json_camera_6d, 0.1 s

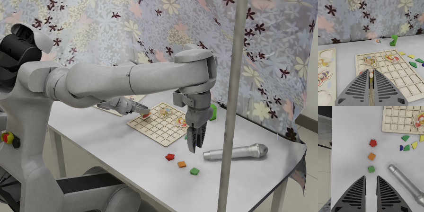R 129 141 1764, 0 82 57, 64 -44 64, 31. L -53 15 2056, 68 22 70, 56 47 -69, 11. Camera 1235, 0 -82 -57
{"right": {"position": [0.129, 0.141, 1.764], "rotation": [-0.771, -0.362, 0.524, 0.637, -0.437, 0.636], "gripper": 0.031}, "left": {"position": [-0.053, 0.015, 2.056], "rotation": [0.477, -0.856, -0.198, 0.557, 0.469, -0.686], "gripper": 0.011}}

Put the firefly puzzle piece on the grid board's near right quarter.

{"right": {"position": [0.129, 0.141, 1.764], "rotation": [-0.771, -0.362, 0.524, 0.637, -0.437, 0.635], "gripper": 0.031}, "left": {"position": [-0.030, 0.030, 2.034], "rotation": [0.489, -0.846, -0.214, 0.522, 0.480, -0.705], "gripper": 0.000}}
